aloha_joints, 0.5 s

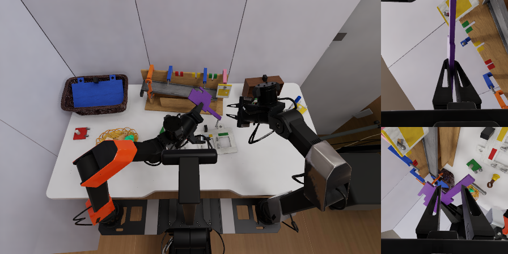R joints 21 87 -78 30 19 111, 320 -152 225, 55 55 -63, -78 6 -62, 27. L joints -59 106 -57 -49 25 128, 336 -43 238, 85 -52 -4, 28 52 -80, 6. Camera -113 -1 855, 50 -1 -87, -1 -100 0
[-1.023, 1.842, -1.003, -0.857, 0.444, 2.237, 0.06, 0.370, 1.523, -1.360, 0.527, 0.329, 1.938, 0.29]

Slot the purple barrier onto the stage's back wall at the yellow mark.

[-1.023, 1.842, -1.003, -0.857, 0.444, 2.237, 0.00, 0.338, 1.413, -1.006, 0.065, 0.280, 1.440, 0.29]
